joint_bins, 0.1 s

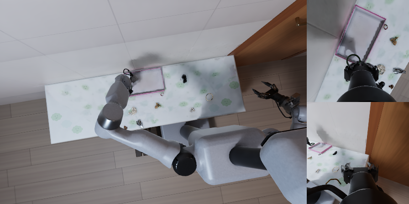R joints -120 58 82 114 31 -20 -51, 288 -438 231, 71 33 -62, 40 -92 -3, 88. L joints 138 37 -56 -81 -54 22 33, 428 445 73, 0 1 -100, -91 -42 -1, 9. Camera 212 297 1284, 8 -2 -100, -17 -99 0

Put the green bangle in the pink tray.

128 128 128 128 128 128 128 255 129 129 127 125 127 130 125 12
